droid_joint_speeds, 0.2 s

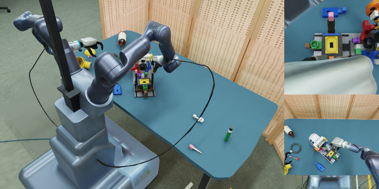R joints 95 -78 -37 -76 -75 54 38, 435 -37 142, -38 33 -87, 65 76 0, 12, tips -9 95 112, -27 107 145, -30 77 98, -43 78 81, -58 81 72. L joints 1 -74 -19 -93 89 62 11, 338 375 126, 37 -44 -82, 93 13 35, 62, tips -1 82 130, 14 130 150, 17 78 90, 32 83 76, 51 85 69. Camera -399 -758 994, 52 50 -69, 70 -71 1

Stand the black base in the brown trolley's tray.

[0.03, -0.05, 0.01, 0.00, 0.12, -0.12, -0.06, 1.00, 0.000, 0.000, 0.000, 0.000, 0.000, 0.000, 0.000, 0.000, 0.000, 0.000, 0.000, 0.000, 0.000, 0.000, 0.000, 0.00, 0.00, 0.00, 0.00, 0.00, 0.00, 0.00, 0.37, 0.000, 0.000, 0.000, 0.000, 0.000, 0.000, 0.000, 0.000, 0.000, 0.000, 0.000, 0.000, 0.000, 0.000, 0.000]
